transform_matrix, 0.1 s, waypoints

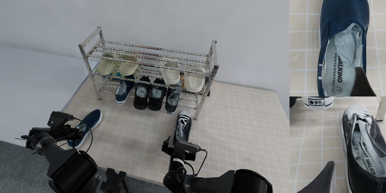R 263 -93 103, 92 -5 -39, -5 -100 1, 94. L 175 398 123, 58 -4 -81, -2 -100 3, 39. Camera -96 -20 789, 65 18 -74, 27 -96 0
right matrix: 0.394 -0.049 0.918 0.263 -0.013 -0.999 -0.047 -0.093 0.919 0.006 -0.394 0.103; gripper: 0.094
left matrix: 0.815 -0.023 0.580 0.175 -0.004 -0.999 -0.035 0.398 0.580 0.027 -0.814 0.123; gripper: 0.039

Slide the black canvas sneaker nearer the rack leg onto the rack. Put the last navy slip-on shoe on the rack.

right matrix: 0.399 -0.052 0.915 0.254 0.006 -0.998 -0.059 -0.100 0.917 0.029 -0.398 0.091; gripper: 0.095
left matrix: 0.811 -0.025 0.585 0.164 0.009 -0.998 -0.055 0.401 0.585 0.050 -0.809 0.117
